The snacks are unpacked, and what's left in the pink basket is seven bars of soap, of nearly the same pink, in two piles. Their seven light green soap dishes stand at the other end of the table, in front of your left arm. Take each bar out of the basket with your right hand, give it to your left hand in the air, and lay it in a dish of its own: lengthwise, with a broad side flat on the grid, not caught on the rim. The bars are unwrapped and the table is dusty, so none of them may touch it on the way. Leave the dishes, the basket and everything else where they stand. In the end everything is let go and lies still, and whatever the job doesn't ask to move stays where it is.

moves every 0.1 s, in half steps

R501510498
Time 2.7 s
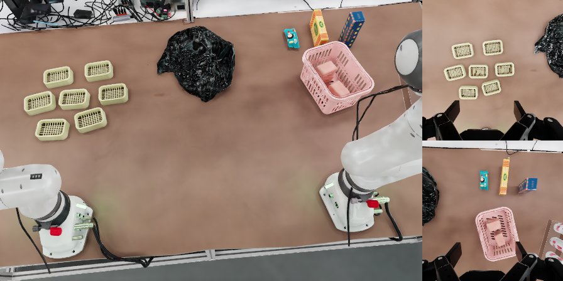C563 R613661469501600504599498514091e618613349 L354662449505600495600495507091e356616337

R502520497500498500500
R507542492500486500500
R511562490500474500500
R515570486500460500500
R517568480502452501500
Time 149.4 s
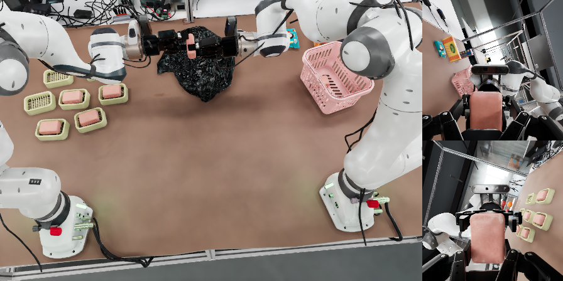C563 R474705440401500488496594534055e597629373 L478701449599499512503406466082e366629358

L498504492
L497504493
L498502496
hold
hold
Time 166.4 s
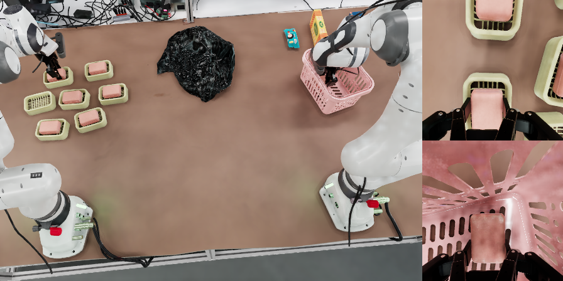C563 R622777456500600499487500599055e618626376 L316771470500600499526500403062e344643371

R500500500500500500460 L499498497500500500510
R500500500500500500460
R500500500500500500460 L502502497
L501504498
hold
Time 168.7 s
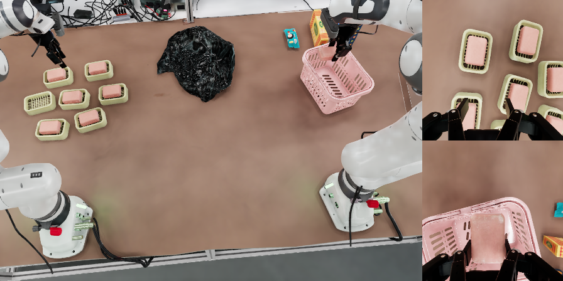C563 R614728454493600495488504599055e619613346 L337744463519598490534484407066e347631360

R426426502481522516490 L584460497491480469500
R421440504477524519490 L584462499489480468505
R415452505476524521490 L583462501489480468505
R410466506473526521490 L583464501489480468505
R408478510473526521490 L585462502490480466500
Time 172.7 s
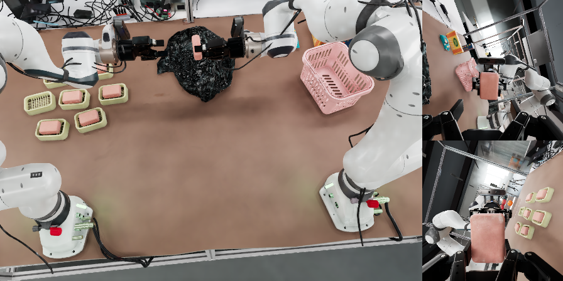C563 R479704437401500488496593536055e600626371 L457701440600501507504406467081e359623350

R437510520 L550506544502490497500
R439510517 L551504547502490497500
R444512515 L548504548502490497500
R450512517 L541504548502490497500
R457512516 L532504547504490498500
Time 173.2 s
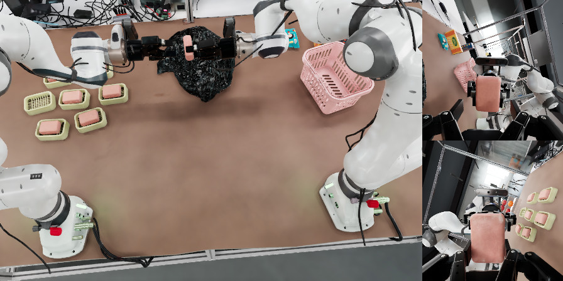C563 R472704437401500488496593536055e597628372 L465702441600501507504405468081e360624351

R461512518 L528504547504490498500
R465510519 L523502547504490498500
R468510518 L526502546502490497500
R471510517 L527504544502490497500
R475512518 L524504545502490497500
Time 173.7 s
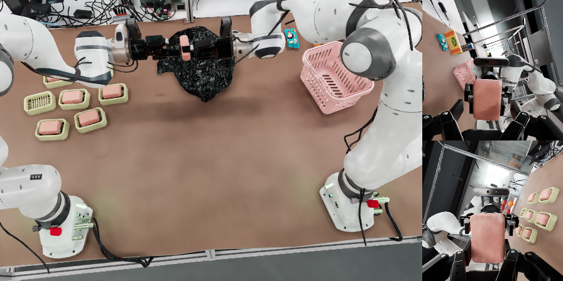C563 R469704437401500488495593536055e596628373 L468702441600502507504405468081e361624352

R478512517 L518504544502492497500
R480512518 L514504543502492497500
R480512518 L509504543502490497500
R480510518 L509504543502490497500
R482510515 L509504540502490497500
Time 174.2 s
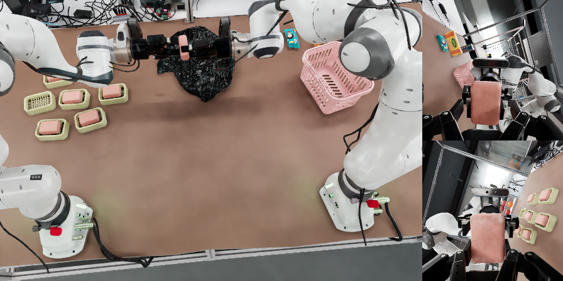C563 R468705438401500489496593536055e595629374 L469702443600501509504406468081e362625353

R487508511 L509504536502494497500
R494504506 L506504525
L502504515
R503496499 L500502507
R504494498
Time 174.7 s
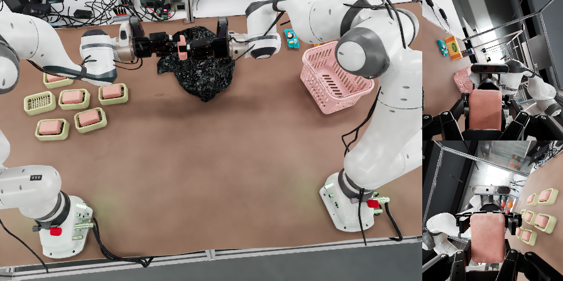C563 R466706439401499489495594535055e594631376 L470703447599499511503406467081e362628357

R504494498 L498496496
R505496496 L497496493
R505496496 L497496493
R505496496 L497496493
R505496496 L497496493
R505496496 L497496493
R505498496 L497496493
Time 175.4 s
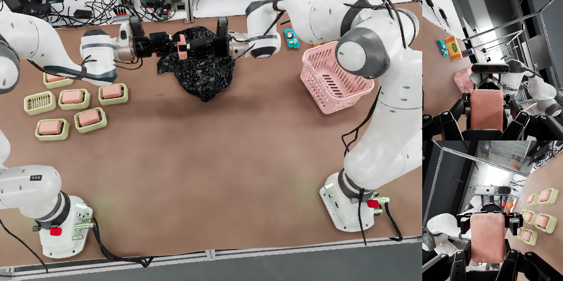C563 R466705440401499489495594534055e595631376 L470702448599499511503406467081e362628357

R505500496 L497496493
R505502496 L497498493
R506504494 L497500493
R503504495 L497502493
R503502495 L499504495
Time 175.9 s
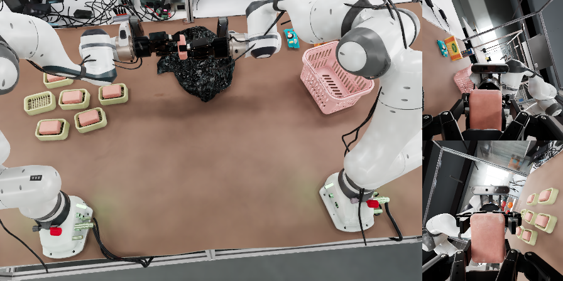C563 R466705439401499489496594534055e595631375 L470702447599500511503406466081e362627356

L498502496
hold
hold
hold
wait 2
L500498500500500500460
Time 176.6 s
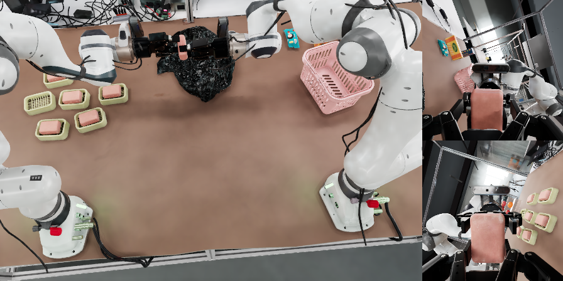C563 R466705439401500489496594534055e595631375 L470702447599500511504406467081e362627356

L500498500500500500460
L500498500500500500460
L500498500500500500460
L500500500500500500460
L500500500500500500460
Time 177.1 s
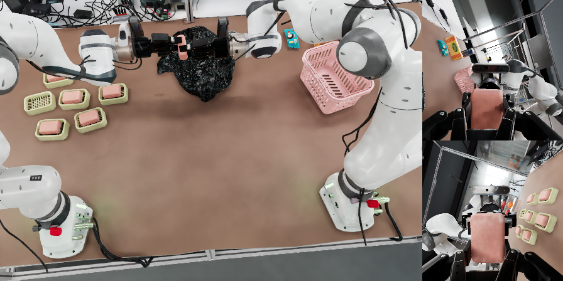C563 R466705439401500489496594534055e595631375 L470702447599500511504406466054e362627356

L500500500500500500460
hold
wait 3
R502502501500500500514
R502502501500500500514
R502500501500500500514
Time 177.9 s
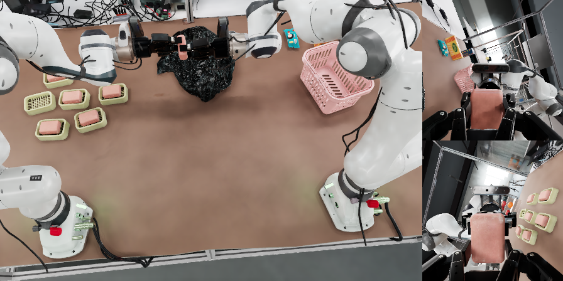C563 R466705439401500489496594534064e595631375 L470702447599500511504406467054e362627356

R502502501500500500509
R500502500
hold
R498502496
R498502496
R498500496
R498502496
hold
R505502499 L490498501
R512502500 L481498500
R533500503 L451500496
